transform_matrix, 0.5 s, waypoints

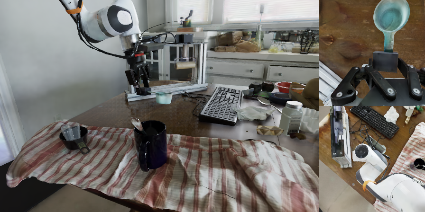R 662 159 102, 10 -18 -98, -88 -48 0, 58. Camera 290 -533 337, 51 78 -37, 83 -56 -3
matrix: 0.470 -0.876 0.103 0.662 -0.857 -0.482 -0.181 0.159 0.208 -0.003 -0.978 0.102; gripper: 0.058

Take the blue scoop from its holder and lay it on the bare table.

matrix: 0.473 -0.859 0.197 0.636 -0.795 -0.513 -0.324 0.138 0.380 -0.003 -0.925 0.058; gripper: 0.018
